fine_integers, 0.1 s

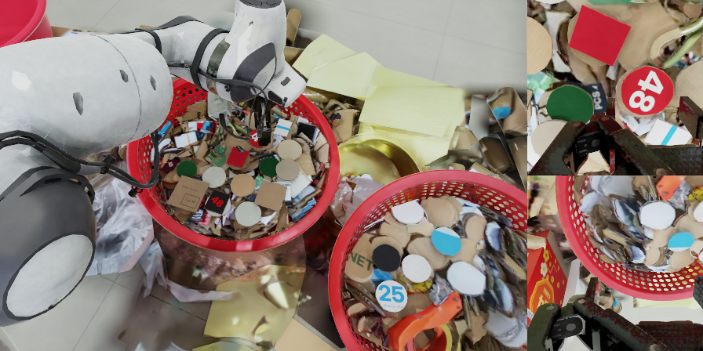R 351 -363 407, 51 1 -86, 1 100 2, 88. L 625 179 193, 0 0 -100, 90 43 0, 62. Camera 157 5 876, 46 17 -87, 33 -94 0
35082,-36339,40654,246,26115,168,8778,62549,17858,19267,-16714,-26528,-27,6236

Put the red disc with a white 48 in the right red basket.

35082,-36338,40654,245,26115,167,8780,62667,18182,18604,-16792,-26503,-25,6292
